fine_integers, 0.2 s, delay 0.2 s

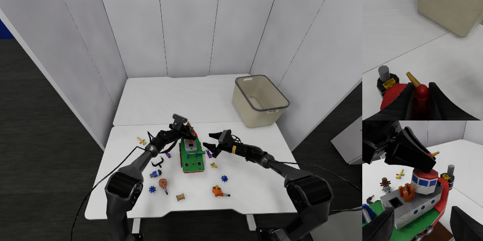R 417 -67 221, 55 79 -29, 82 -57 -1, 61. L 490 23 228, 62 -61 -50, -64 -76 13, 16. Camera -45 70 929, 65 0 -76, -3 -100 -3
41681,-6723,22081,-19147,-9887,-14116,6065,49005,2311,22837,22734,-7398,12409,1570

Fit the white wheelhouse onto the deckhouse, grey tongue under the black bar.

41677,-6720,22085,-19131,-9897,-14117,6134,49443,2485,22733,22753,-7392,12501,0
